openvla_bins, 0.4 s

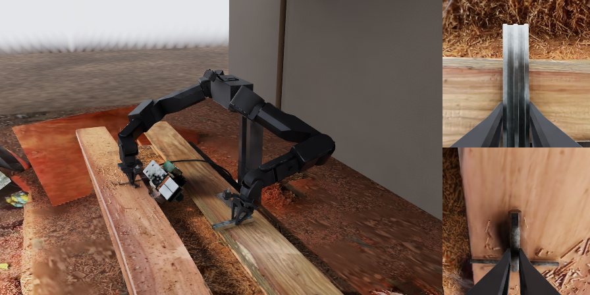R -420 158 1882, 1 93 36, -85 20 -49, 9. L 57 281 1546, -41 91 11, -44 -30 85, 28. Base. Camera 898, 0 -94 -34

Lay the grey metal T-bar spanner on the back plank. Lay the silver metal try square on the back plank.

122 104 133 127 85 111 0 125 109 116 132 124 124 0 128 128 128
